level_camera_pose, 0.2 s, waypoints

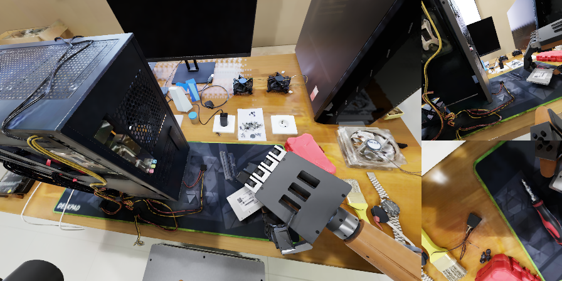R 87 456 90, -1 100 4, 17 4 -99, 63, tips -93 -70 152, -122 -146 149, -87 -153 152, -37 -90 43, -19 -109 35. L -65 373 -95, 11 50 86, 95 -32 6, 95, tips -96 63 158, -135 163 150, -111 184 148, -37 90 43, -19 109 35. Camera 499, -11 84 53, 99 12 0
R522614272499600504517504401063t500500500i500500500m500500500r500500500l500500500 L484593226511550586595468506095t500500500i500500500m500500500r500500500l500500500

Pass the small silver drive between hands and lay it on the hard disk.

R515609270501600502522502403062m499499500r500500499l500500499 Lt501500500i499501500l500500499
